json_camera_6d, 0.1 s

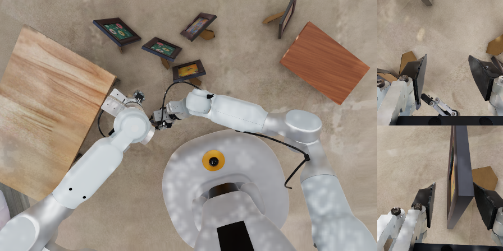R -169 -6 1028, -70 27 65, -25 -96 14, 43. L -213 -109 877, -20 -36 91, 61 -77 -17, 48. Camera 1162, -1 21 -98
{"right": {"position": [-0.169, -0.006, 1.028], "rotation": [-0.665, 0.063, -0.744, -0.246, -0.959, 0.138], "gripper": 0.043}, "left": {"position": [-0.213, -0.109, 0.877], "rotation": [-0.764, -0.524, -0.377, 0.613, -0.770, -0.174], "gripper": 0.048}}

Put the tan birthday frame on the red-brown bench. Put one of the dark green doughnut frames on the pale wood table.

{"right": {"position": [-0.172, -0.012, 1.005], "rotation": [-0.654, 0.070, -0.753, -0.250, -0.960, 0.129], "gripper": 0.046}, "left": {"position": [-0.209, -0.121, 0.877], "rotation": [-0.782, -0.512, -0.355, 0.599, -0.774, -0.204], "gripper": 0.046}}
